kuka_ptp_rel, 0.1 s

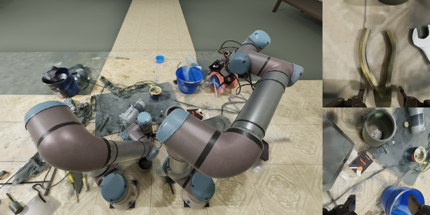R joints 50 -94 87 -89 -67 4, 523 -335 416, 33 22 -92, 60 70 39, 87. L joints 46 -90 146 -151 -85 -46, 353 80 15, 12 0 -99, -4 100 0, 56. Camera -124 -8 948, 63 -1 -77, -1 -100 0

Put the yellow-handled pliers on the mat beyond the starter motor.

L: PTP_REL {A1 0.00, A2 0.11, A3 0.02, A4 -0.13, A5 0.00, A6 0.00}
L: GRIP(55.2)
